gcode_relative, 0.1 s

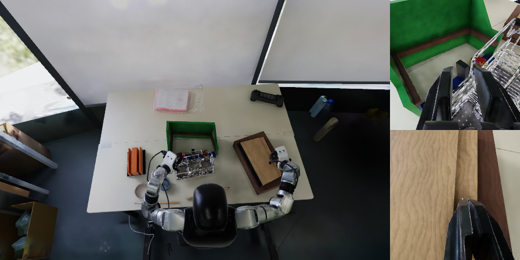R 329 -365 90, 72 24 -65, 31 -95 -1, 0. L 315 123 170, 74 -57 -37, -60 -80 2, 22. Camera -99 42 1175, 49 0 -87, -3 -100 -2

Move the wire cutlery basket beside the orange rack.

T1 G91 G1 X-0.1 Y1.7 Z0.7 A0.2 B0.2 C0.0 S0.0
T2 G91 G1 X3.0 Y-3.8 Z-2.4 A0.4 B0.3 C1.1 S18.9
